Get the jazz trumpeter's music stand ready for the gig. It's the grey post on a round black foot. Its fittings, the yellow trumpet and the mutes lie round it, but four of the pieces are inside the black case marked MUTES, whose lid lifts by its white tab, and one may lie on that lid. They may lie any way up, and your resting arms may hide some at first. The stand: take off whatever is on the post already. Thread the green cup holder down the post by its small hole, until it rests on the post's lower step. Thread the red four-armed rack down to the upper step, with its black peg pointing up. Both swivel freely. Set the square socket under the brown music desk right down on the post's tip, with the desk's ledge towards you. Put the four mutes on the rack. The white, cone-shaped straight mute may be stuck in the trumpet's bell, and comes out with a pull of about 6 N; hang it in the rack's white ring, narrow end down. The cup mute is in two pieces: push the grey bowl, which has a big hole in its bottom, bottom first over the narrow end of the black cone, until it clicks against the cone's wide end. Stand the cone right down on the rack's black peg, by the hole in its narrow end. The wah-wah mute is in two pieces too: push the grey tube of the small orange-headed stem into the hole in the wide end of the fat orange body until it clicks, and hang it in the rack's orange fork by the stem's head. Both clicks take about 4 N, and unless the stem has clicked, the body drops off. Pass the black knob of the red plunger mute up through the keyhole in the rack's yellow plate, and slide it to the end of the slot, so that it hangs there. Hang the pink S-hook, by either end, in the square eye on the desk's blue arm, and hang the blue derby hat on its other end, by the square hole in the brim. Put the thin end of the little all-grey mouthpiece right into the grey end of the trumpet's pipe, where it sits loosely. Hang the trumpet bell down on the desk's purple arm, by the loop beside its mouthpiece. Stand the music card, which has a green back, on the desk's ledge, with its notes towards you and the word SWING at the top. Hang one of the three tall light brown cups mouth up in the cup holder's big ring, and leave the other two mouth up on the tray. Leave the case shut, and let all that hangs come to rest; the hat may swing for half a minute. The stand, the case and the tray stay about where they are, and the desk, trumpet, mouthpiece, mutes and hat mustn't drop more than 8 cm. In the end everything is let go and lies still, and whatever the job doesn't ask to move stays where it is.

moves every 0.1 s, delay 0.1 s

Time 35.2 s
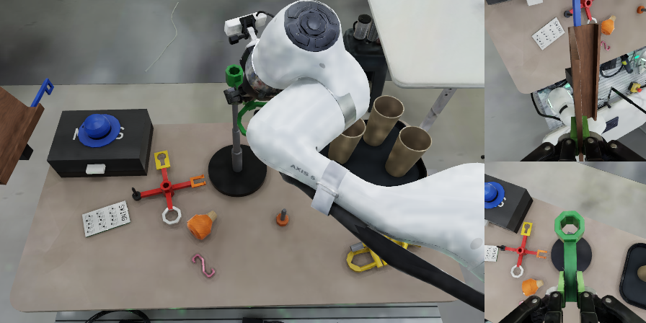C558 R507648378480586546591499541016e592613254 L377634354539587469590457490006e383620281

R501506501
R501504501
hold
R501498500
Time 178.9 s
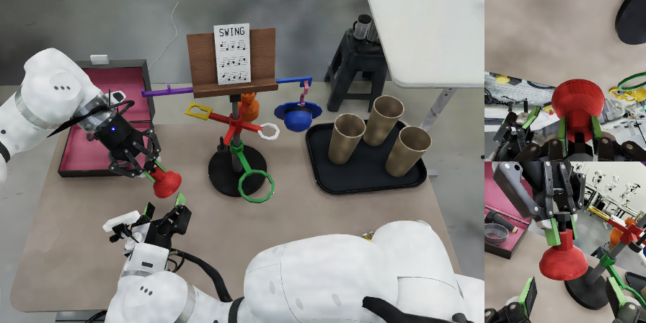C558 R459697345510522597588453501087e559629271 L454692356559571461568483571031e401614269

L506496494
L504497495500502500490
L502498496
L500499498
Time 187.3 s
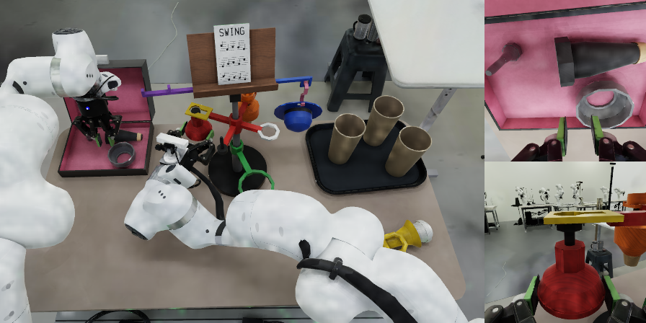C558 R474708407540503592592498460078e546660293 L399730408500596473600501501033e403640309

R500495500
R500495500
R500495500
R500495500
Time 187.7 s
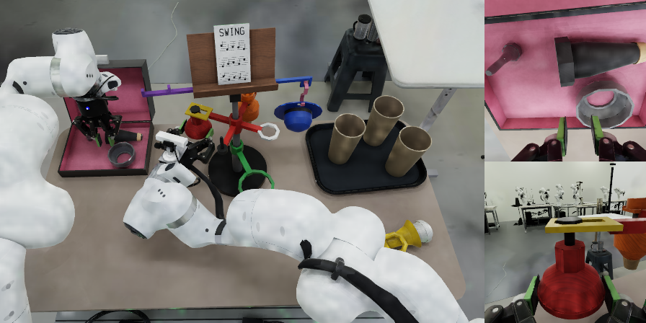C558 R474706407540503592592498460078e546659293 L399730408500596473600501501033e403640309

R500496500
R501496500
R501496500
R504495499
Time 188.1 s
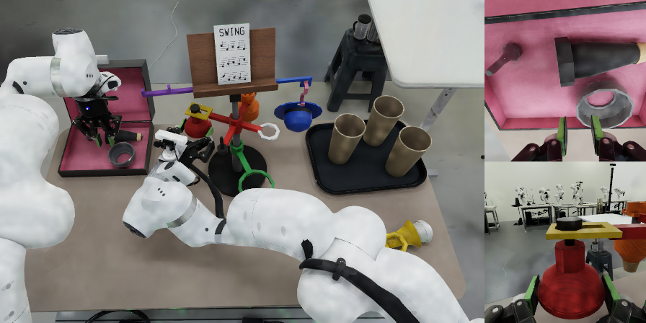C558 R474704407540503592592498460078e546658292 L399730408500596473600501501033e403640309

R506498498
R506501497
R506501498
R506500497
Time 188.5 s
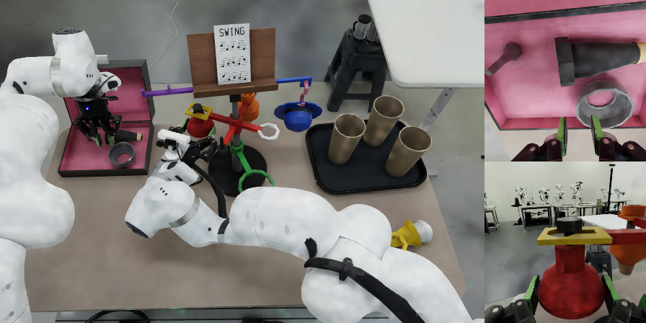C558 R476704406540503592592498460078e548656292 L399730408500596473600501501033e403640309

R507500498
R506500497
R506500497
R506500498
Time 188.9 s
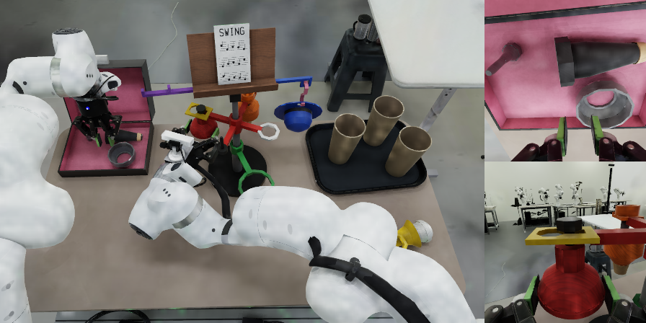C558 R479704405540503592592498460078e549653292 L399730408500596473600501501033e403640309

R505501499
R504503499
R502502499
hold
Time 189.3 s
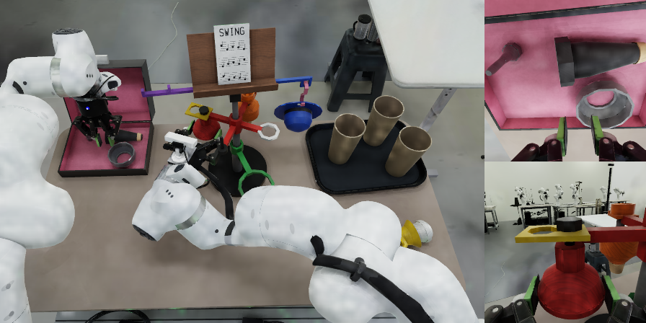C558 R481704405540503592592498460078e550652291 L399730408500596473600501501033e403640309

hold
hold
R500500500500500500514 L499509498
R500500500500500500509 L499516496
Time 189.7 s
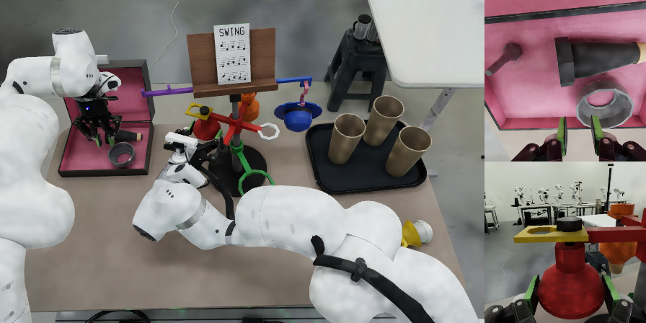C558 R481704405540503592592498460078e550651291 L399731408500596473600501501033e403640309

R500500500500500500509 L499518496
R500500500500500500505 L500508498
L501505499
L500507498
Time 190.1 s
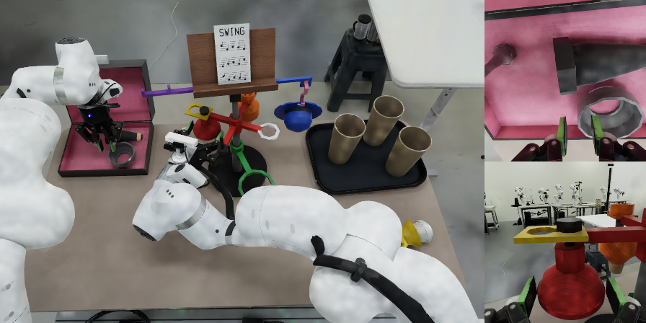C558 R481704405540503592592498460087e550651291 L399736406500596473600501501033e403640309

L500510498
L500508498
L501506499
L501506498
